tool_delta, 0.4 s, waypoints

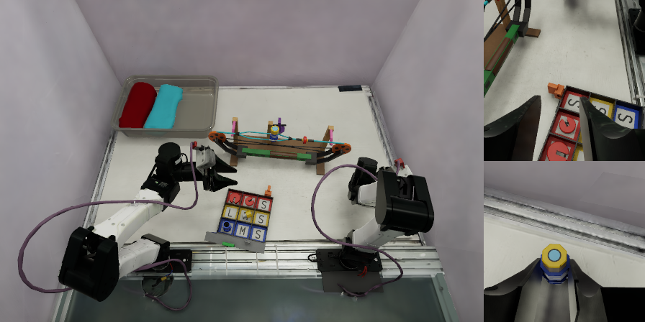R 516 909 418, 92 32 25, 26 -1 -96, 24. L -41 739 383, 99 9 9, 9 -1 -100, 36. Camera 944, -2 86 51, 100 2 0

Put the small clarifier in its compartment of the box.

R508504491498499498476 L500500500500500500501
